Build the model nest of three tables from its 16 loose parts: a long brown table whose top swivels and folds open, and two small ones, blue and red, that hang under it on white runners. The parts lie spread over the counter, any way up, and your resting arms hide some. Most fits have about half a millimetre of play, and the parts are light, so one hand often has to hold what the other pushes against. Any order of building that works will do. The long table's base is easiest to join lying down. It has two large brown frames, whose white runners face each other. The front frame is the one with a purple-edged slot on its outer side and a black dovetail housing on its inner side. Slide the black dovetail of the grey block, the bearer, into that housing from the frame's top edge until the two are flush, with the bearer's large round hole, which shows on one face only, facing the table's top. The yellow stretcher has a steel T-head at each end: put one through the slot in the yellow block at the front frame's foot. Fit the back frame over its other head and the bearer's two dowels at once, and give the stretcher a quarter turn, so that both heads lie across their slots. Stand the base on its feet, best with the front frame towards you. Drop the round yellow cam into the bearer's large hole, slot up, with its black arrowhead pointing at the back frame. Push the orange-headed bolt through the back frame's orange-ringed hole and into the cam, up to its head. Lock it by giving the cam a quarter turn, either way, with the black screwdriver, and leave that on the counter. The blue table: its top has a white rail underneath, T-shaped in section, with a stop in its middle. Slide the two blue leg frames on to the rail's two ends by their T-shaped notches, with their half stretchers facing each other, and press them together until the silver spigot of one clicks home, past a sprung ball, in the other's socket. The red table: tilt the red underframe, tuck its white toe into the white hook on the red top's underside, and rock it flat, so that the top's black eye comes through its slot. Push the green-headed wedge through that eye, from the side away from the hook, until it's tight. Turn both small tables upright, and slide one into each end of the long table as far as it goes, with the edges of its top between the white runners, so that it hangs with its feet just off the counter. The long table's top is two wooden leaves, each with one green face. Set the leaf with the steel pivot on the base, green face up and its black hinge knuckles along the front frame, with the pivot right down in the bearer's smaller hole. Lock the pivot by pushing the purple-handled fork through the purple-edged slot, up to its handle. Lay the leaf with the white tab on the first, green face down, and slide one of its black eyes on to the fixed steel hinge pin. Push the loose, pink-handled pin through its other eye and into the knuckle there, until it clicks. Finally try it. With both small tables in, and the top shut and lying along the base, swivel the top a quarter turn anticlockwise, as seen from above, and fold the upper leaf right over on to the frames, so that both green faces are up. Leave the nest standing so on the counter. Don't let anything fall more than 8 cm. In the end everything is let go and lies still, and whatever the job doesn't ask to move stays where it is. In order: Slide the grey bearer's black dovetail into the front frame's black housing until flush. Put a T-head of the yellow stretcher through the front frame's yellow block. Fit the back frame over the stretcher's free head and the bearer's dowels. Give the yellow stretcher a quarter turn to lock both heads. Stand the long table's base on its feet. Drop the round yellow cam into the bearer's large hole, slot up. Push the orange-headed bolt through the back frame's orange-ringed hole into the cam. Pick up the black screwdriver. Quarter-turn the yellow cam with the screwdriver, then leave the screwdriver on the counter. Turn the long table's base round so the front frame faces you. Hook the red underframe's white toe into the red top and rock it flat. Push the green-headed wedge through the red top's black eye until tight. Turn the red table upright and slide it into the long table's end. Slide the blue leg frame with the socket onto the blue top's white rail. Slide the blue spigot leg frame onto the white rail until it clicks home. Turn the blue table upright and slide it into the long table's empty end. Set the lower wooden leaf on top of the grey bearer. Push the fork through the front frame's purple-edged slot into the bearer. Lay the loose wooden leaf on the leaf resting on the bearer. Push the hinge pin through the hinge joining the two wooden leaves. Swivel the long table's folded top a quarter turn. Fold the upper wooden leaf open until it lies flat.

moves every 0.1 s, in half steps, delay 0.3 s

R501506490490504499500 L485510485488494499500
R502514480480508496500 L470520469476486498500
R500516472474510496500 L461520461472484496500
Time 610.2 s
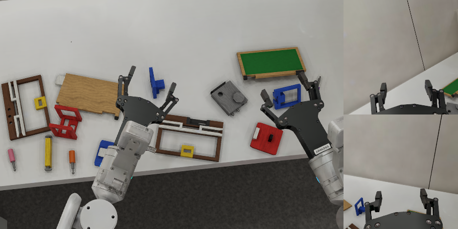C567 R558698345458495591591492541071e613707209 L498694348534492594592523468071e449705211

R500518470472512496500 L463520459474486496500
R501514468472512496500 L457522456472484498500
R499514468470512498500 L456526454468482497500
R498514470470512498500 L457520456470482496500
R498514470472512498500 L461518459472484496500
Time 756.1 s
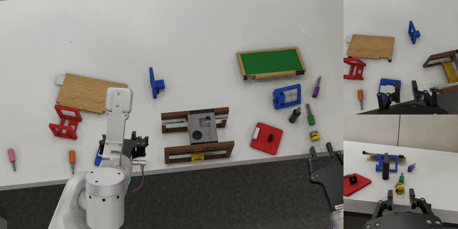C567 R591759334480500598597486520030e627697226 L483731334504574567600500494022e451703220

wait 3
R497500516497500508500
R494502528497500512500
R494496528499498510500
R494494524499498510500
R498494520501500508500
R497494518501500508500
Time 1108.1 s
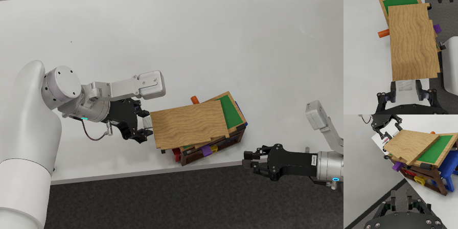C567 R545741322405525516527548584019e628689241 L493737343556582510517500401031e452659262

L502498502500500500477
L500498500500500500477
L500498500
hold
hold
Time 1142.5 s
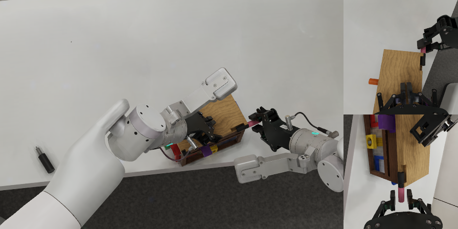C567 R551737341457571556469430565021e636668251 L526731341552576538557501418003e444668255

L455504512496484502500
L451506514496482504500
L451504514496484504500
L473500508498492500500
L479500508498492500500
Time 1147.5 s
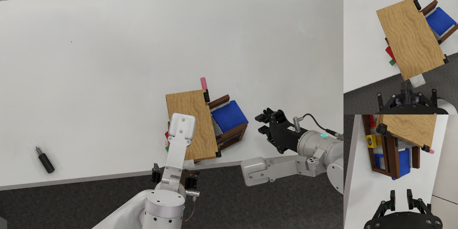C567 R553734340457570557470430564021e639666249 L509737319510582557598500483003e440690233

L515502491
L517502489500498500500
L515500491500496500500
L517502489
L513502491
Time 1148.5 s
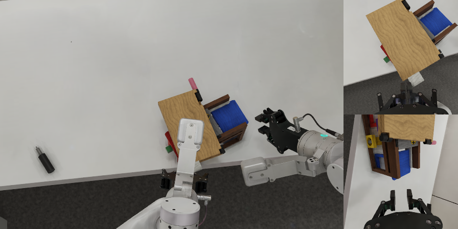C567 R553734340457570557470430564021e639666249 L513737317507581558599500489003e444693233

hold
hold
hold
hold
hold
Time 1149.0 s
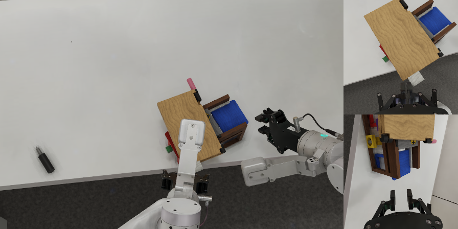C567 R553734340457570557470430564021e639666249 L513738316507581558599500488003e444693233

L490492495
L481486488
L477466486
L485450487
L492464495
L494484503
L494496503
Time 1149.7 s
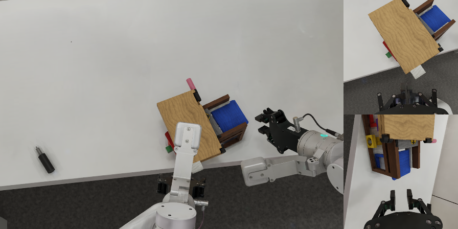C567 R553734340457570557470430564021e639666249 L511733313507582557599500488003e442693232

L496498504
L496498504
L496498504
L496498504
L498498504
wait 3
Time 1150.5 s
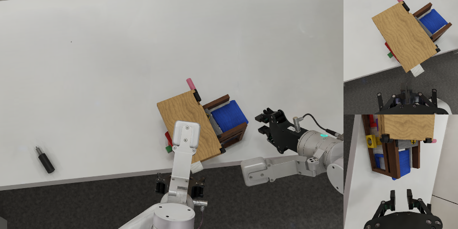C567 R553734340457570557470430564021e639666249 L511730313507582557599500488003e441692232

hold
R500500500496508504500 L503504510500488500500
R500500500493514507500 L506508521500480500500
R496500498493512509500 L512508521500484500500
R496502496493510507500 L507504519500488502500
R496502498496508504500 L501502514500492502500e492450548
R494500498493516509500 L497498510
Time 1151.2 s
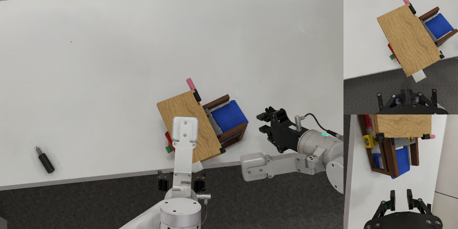C567 R554734340459571557476431568021e639666249 L511731315502582558600499498003e443691236

R496498498489524515500
R496500496487528517500
R494500496487528517500 L500504498e493478513
R494502496489528517500 L500504498e491474515
R494502498489528517500 L496498502
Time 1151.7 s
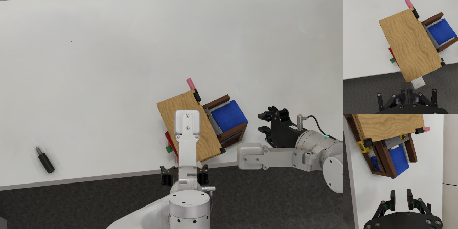C567 R554733340462572558494435576021e638669248 L512731318499582558600500502003e442683244

R494502496487528517500
R494500496488530519500
R494500496488530519500 Le493470517
R495504494489528517500 Le490464521
R494502496491528517500 L496496504
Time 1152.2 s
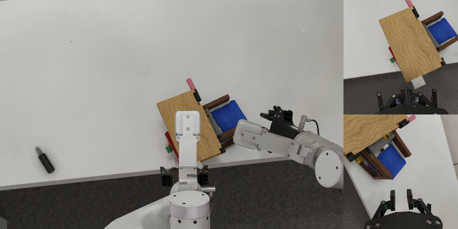C567 R554732340467573560525445580021e636674247 L512732318499582557600500502003e441680245

R495502494488528519500
R495504494488530519500
R494502496490530519500 Le495470518
R491504491490528519500 Le494464520
R493504493490530519500 L498496504
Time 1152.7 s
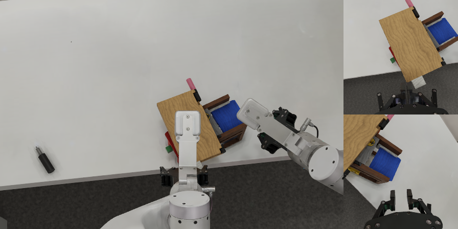C567 R555732340472573562555459573021e631683244 L512732318499582557600500502003e440677247

R493504493490530521500
R491504491490530521500
R493506491490530519500 Le499468518
R491504493492530521500e450536478 Le496464520
R491504493492530521500e450532478 L496496506
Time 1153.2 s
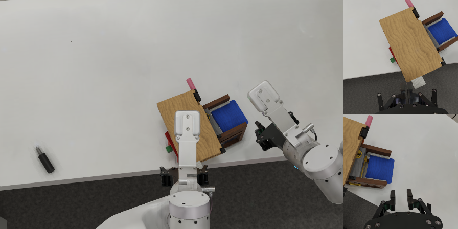C567 R555731340478574564579475557021e621695238 L512732318499582557600500502003e439673249

R496500498494530520500
R491502493492530521500
R491504491492530521500 Le499468516
R491504493495516514500e465512487 Le499470516
R490504495498504506500e498500498 L496496504
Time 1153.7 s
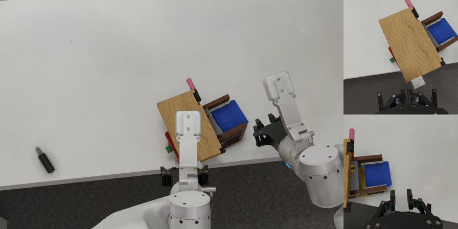C567 R555731340483574565594492533021e608704233 L512732318499582557600500502003e439669251

hold
hold
hold
hold
hold
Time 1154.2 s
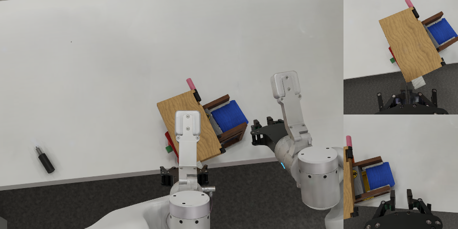C567 R554731339484574565597501523021e600707230 L512732318499582557600500502003e439666253

hold
hold
hold
L500512500500508500500
L500524500500516500500
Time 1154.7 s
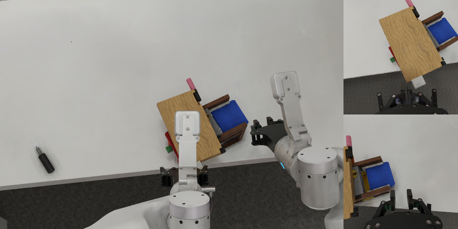C567 R554731339484574565597501523021e600707230 L512732317499582557600500502003e439666253

L496530500500518502500
L496530498500516502500
L496520498498508502500e496488502
L498510496e503488508
L506498500502498500500
L512500495500496500500
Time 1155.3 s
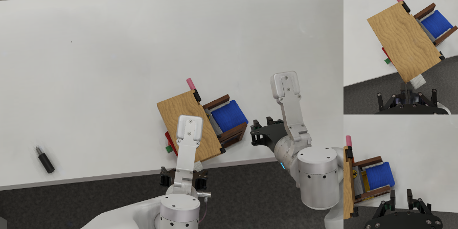C567 R554731339484574565597501523021e600707230 L512737317506582557599500490003e436665251

L515502493500496500500
L515502493500496500500
L512500495500496500500e515492513
L514500495500496500500e517490515
L512498497500496502500
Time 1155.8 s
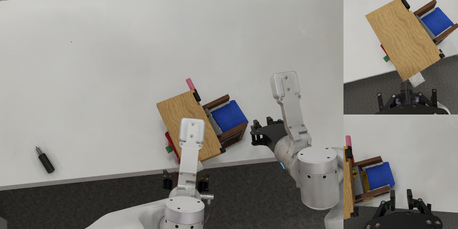C567 R554731339484574565597501523021e600707230 L513738316504582557600500492003e438664253

L510500497
L506500498
hold
hold
L493492493
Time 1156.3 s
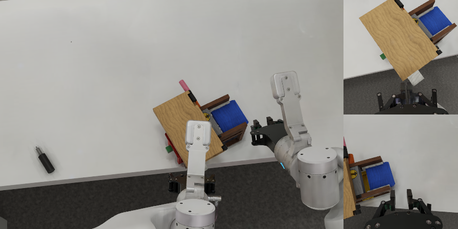C567 R554731339484574565597501523021e600707230 L516738315502582557600501495003e441664255

L483486489
L483466487
L489448485
L498462494e490470503
L498486500e498478506
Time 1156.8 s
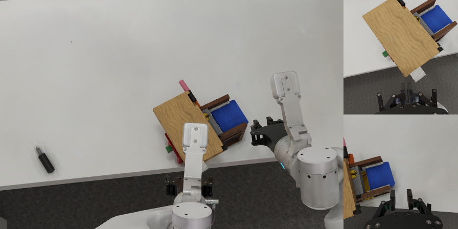C567 R554731339484574565597501523021e600707230 L514736313502583556600501496003e439663254

L498498500
hold
hold
hold
R495502494506492495500 L480500522504500498500
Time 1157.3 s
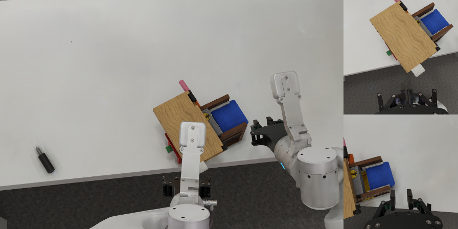C567 R554731339484574565597501523021e601707230 L513730312502582557600501496003e437658254

R489502487513484489500 L460502545508500499500
R489506483513480487500 L444504552508498501500
R489506483515480487500e568476502 L446504550508500501500
R489504483515482487500e566474503 L444504552508500503500
R493504485515482485500 L446504550506498502500
R489502487515482485500 L448504550508498501500
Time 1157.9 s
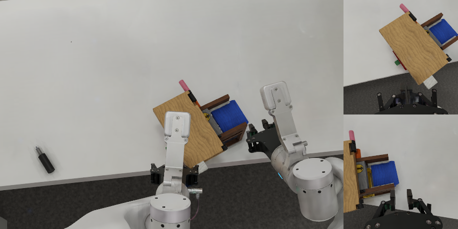C567 R551732337481570569594493533021e609705229 L506731320504579561600499495003e433657252

R487502485515482485500 L445504554508500501500
R485500485515484487500 L446506550506500500500
R483502483519482486500 L466500529
R480504478524478482500 L485500509
R480508474522476478500
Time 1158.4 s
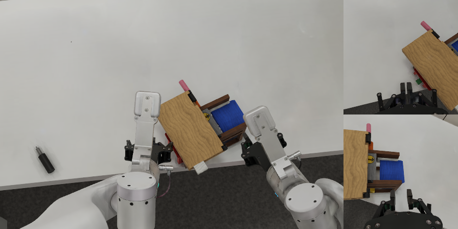C567 R548732333478562575586476545021e621700229 L494732333504575566600500494003e429655249

R478506476522478478500
R478502478524478478500
R478504476526480478500
R478504476526482478500
R478508476524482478500
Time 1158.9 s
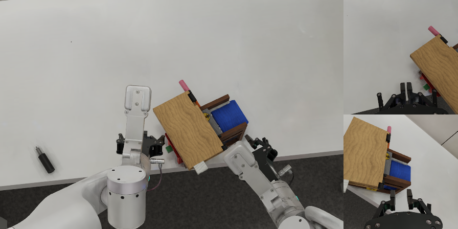C567 R543733328473550582570452552021e627695230 L491732335504575567600500494003e428655248

R478506478526482476500
R480506480526484476500
R478508478526486476500
R478506478526488476500
R476506476526488476500
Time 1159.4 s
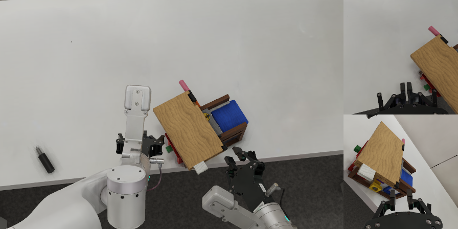C567 R537734323468535588549427547021e629693231 L491732335504574567600500494003e428655248

R476506478528488476500
R478506478528490476500
R478506478526492474500
R478506480524492476500
R479504484522494482500
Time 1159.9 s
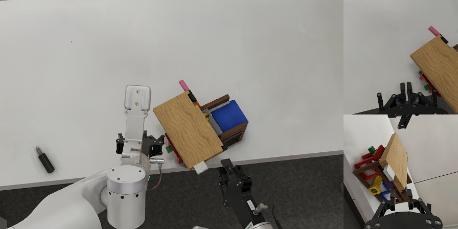C567 R532735317464520591526408530021e627694233 L491732335504574567600500494003e428655248

R483502487517496485500
R489502491511498493500
R491500493509498493500
R489500491513498489500
R487502489515498489500
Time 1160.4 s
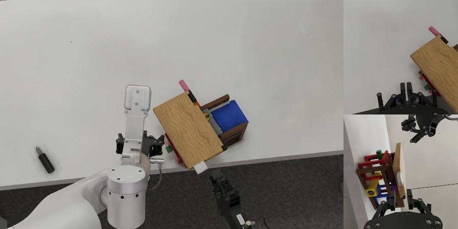C567 R528736313462508592508401512021e623696235 L491732335504574567600500494003e428655248

R487502489513498489500
R491502491509498493500
R494500496
hold
hold
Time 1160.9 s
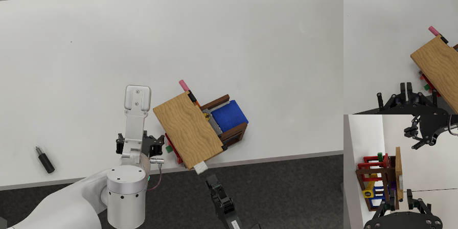C567 R525737311461502592499400502021e620697236 L491732335504574567600500494003e428655248

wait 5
R495498514
R490498523
R490496527
R494496520
R495496518
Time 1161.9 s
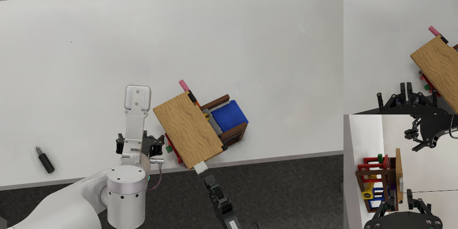C567 R524737311460501592498400501021e619697236 L491732335504574567600500494003e428655248

R495498518
R495498518
R495498516
R495498516
R495498516
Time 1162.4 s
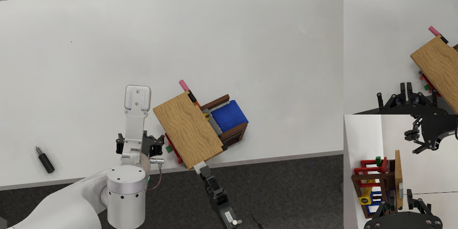C567 R522736316460501592498400500021e617697238 L491732335504574567600500494003e428655248

R497498510500500502479
R500498506500500502479
R502498504500500502489
R502500504500500502495
R502500502500500500494
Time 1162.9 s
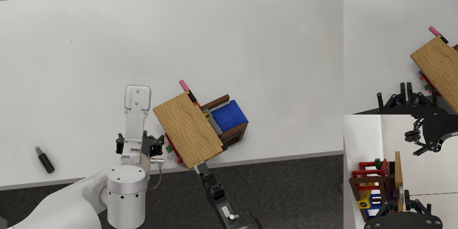C567 R521736318460501592499400500009e615697239 L491732335504574567600500494003e428655248

R502500502500500500494
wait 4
R502496502496502506494
R502492502493502511494
R502488500488502521494
R502484498486502529494
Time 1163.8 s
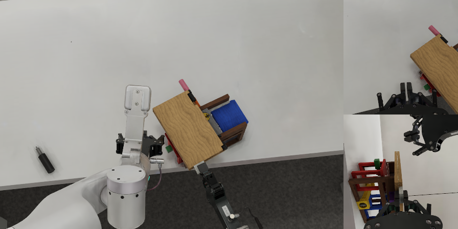C567 R521736318460501592500400501007e616697239 L491732335504574567600500494003e428655248

R504480498483502533494
R506480500481502535494
R508480501481500535494
R510482501481500535494
R512484501481500535494
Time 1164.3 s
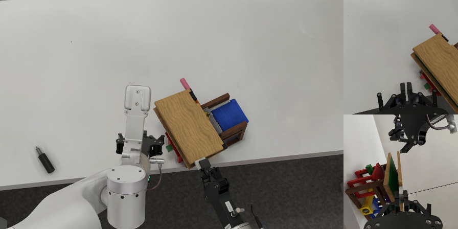C567 R522732319461503592523404513007e618698236 L491732335504574567600500494003e428655248

R512484501481500535494
R514486503481500535494
R514486503483500535494
R516488503483500535494
R516490503481500535494
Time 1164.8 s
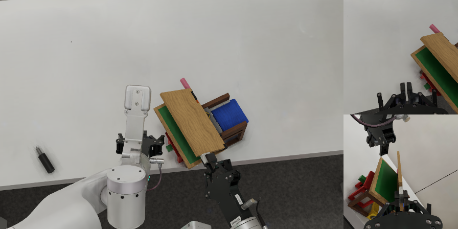C567 R524727320459506591553420528007e622698232 L491732335504574567600500494003e428655248

R518490505481500535494
R518492505481500535494
R518494505481500535494
R518494505481500533494
R520496506481498533494
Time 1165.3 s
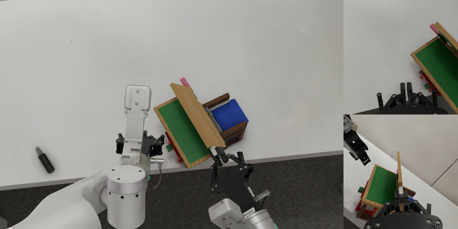C567 R528723322457507590575447540007e626697228 L491732335504574567600500494003e428655248

R520498506481498535494e510502475
R520500506483500535494e506504474
R520502504481502535494
R518504505481500533494
R518504505483500533494
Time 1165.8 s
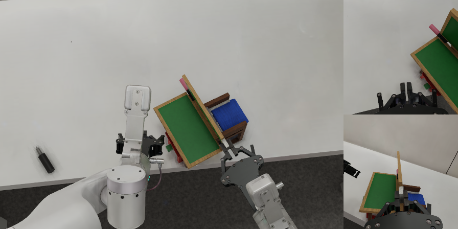C567 R533722325454508588586481547007e629696224 L491732335504574567600500494003e428655248

R519506508483500535494
R519508508481498535494
R518510505481498533494
R518510505481500533494
R518512505481500535494
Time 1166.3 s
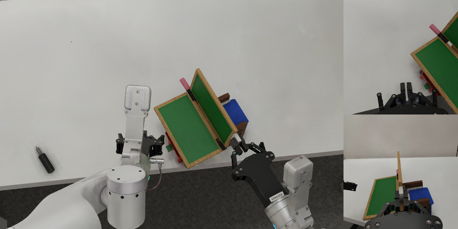C567 R538722327452507587587518547007e630696221 L491732335504574567600500494003e428655248

R516514505483500535494
R516516505483500535494
R514516505481500535494
R512518505481500533494
R512518505483500533494
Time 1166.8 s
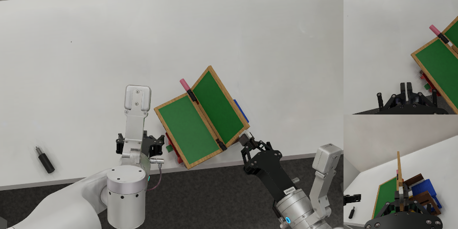C567 R543724330449506586575552541007e630696218 L491732335504574567600500494003e428655248

R510520505483500535494
R510520503481500535494
R508520503481500535494
R506522502481500535494
R504522502481500535494
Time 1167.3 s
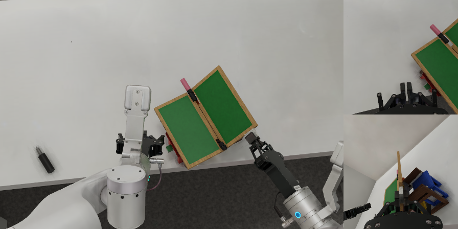C567 R547728332448503585554579530007e628699216 L491732335504574567600500494003e428655248

R504522500483498535494
R500514500490498519494
R498514500491500515494
R498514500488500521494
R498514498488500523494
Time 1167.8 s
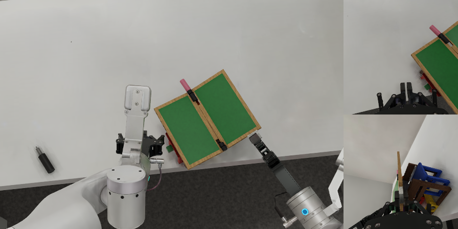C567 R549733332446501584527595516007e625701214 L491732335504574567600500494003e428655248

R498514498488500521494
R498514498490500521494
R496512498493500515494
R496510498493500511494
R496506498495498508494
